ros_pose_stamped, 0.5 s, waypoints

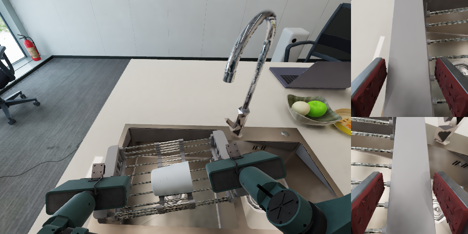R 707 -155 109, 73 -6 -68, 12 -97 21, 40. L 666 198 78, 71 12 -70, 11 -99 -5, 41. Base. Camera 426 1 528, 74 0 -67, 0 -100 0
right_pose: {position: {x: 0.7068, y: -0.1552, z: 0.1093}, orientation: {x: 0.911, y: 0.099, z: 0.392, w: 0.074}}
right_gripper: {position: 0.0404}
left_pose: {position: {x: 0.6658, y: 0.1977, z: 0.0780}, orientation: {x: -0.920, y: -0.043, z: -0.388, w: 0.047}}
left_gripper: {position: 0.0406}
base: {forward: 0.0000, left: 0.0000, turn_left: 0.000}

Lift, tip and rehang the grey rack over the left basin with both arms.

right_pose: {position: {x: 0.7050, y: -0.1354, z: 0.1542}, orientation: {x: 0.893, y: 0.141, z: 0.391, w: 0.173}}
right_gripper: {position: 0.0000}
left_pose: {position: {x: 0.6655, y: 0.2026, z: 0.0473}, orientation: {x: -0.915, y: -0.085, z: -0.391, w: -0.054}}
left_gripper: {position: 0.0000}
